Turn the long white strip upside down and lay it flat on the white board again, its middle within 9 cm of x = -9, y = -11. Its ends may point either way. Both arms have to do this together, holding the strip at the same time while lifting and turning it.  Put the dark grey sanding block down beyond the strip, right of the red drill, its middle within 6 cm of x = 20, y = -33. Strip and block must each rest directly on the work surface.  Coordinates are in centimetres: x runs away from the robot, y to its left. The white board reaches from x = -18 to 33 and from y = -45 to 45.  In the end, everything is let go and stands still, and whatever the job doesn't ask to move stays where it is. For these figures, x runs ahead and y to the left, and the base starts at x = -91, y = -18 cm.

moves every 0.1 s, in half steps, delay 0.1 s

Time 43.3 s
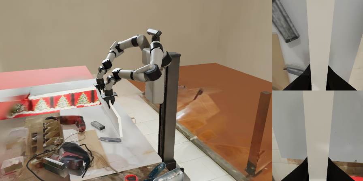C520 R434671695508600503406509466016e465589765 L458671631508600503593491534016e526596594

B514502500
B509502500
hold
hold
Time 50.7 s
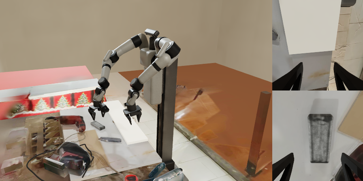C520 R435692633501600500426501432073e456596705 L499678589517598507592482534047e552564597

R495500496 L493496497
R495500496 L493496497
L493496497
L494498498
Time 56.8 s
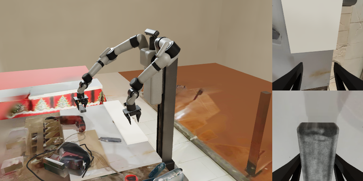C520 R394698685500600500411500455046e452597732 L499678589517598506592482534047e552564597

R485522507498502499500
R486526508
R487522506
R490514498
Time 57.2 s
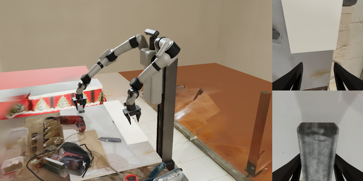C520 R390701691500600501409500458046e452600731 L498678589517598506592482534047e552564597

R495512490498500499500
R499512487
R499512487
R500514489
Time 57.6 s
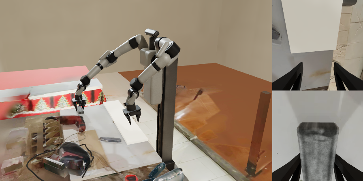C520 R388704692500600501409500459046e452602730 L498678589517598506592482534047e552564597

R500510489
R500508487
R499506485
R499504487
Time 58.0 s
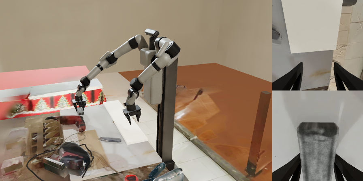C520 R388707693500600501409501459046e452604729 L498678589517598506592482534047e552564597

R502504488
R504504489
R504504489
R502504490
R502504490
R503504491
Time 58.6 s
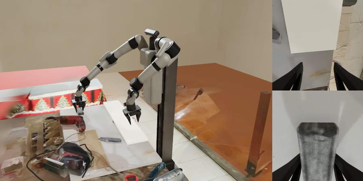C520 R388707692500600501409500459047e452604728 L498678589517598506592482534047e552564597

R505504493
R504502495
R501502496
R501502496
R503504499
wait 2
R500502500500500500526
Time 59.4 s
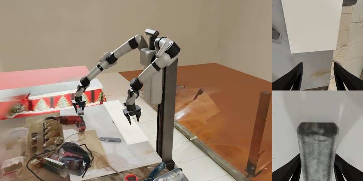C520 R388707691500600500409500458047e452604728 L498678589517598506592482534047e552564597

R501502498500500500526
R500502500500500500517
R496496500
R496496500
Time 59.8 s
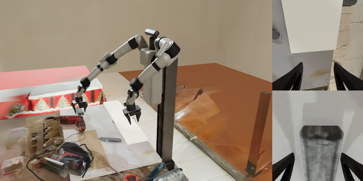C520 R389708691501600500409501458071e452605728 L498678589517598506592482534047e552564597

R496496500
R496498500
R501476503499500504500
R505454504498500506500
